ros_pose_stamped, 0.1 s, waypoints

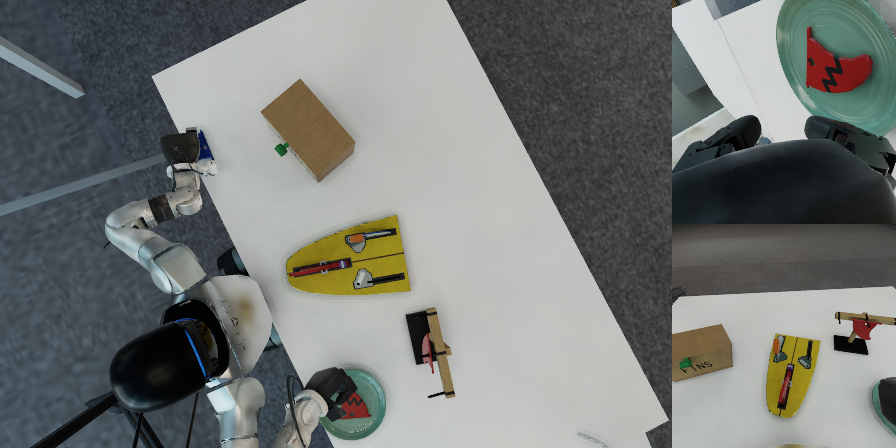R 163 -288 104, 17 -83 -52, 29 55 -78, 35, tips -24 60 122, -24 109 123, -53 48 55. L 52 431 12, 5 11 -99, 47 87 12, 17, tips 22 71 119, 28 105 118, 58 47 55. Camera 298 64 1049, 2 4 -100, 92 -40 0
right_pose: {position: {x: 0.1635, y: -0.2878, z: 0.1036}, orientation: {x: 0.088, y: 0.868, z: -0.466, w: 0.147}}
right_gripper: {position: 0.0348}
right_thumb: {thumb_x: -0.0240, thumb_y: 0.0598, thumb_z: 0.1223}
right_index: {index_x: -0.0242, index_y: 0.1086, index_z: 0.1229}
right_middle: {middle_x: -0.0534, middle_y: 0.0476, middle_z: 0.0549}
left_pose: {position: {x: 0.0517, y: 0.4312, z: 0.0122}, orientation: {x: 0.246, y: 0.967, z: 0.061, w: 0.013}}
left_gripper: {position: 0.0166}
left_thumb: {thumb_x: 0.0224, thumb_y: 0.0712, thumb_z: 0.1191}
left_index: {index_x: 0.0279, index_y: 0.1051, index_z: 0.1177}
left_middle: {middle_x: 0.0580, middle_y: 0.0470, middle_z: 0.0554}

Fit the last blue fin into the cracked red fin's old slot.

right_pose: {position: {x: 0.1644, y: -0.2878, z: 0.1042}, orientation: {x: 0.088, y: 0.869, z: -0.464, w: 0.148}}
right_gripper: {position: 0.0399}
right_thumb: {thumb_x: -0.0238, thumb_y: 0.0610, thumb_z: 0.1221}
right_index: {index_x: -0.0239, index_y: 0.1074, index_z: 0.1227}
right_middle: {middle_x: -0.0534, middle_y: 0.0476, middle_z: 0.0548}
left_pose: {position: {x: 0.0457, y: 0.4279, z: 0.0073}, orientation: {x: 0.244, y: 0.968, z: 0.050, w: 0.007}}
left_gripper: {position: 0.0170}
left_thumb: {thumb_x: 0.0224, thumb_y: 0.0710, thumb_z: 0.1192}
left_index: {index_x: 0.0279, index_y: 0.1050, index_z: 0.1177}
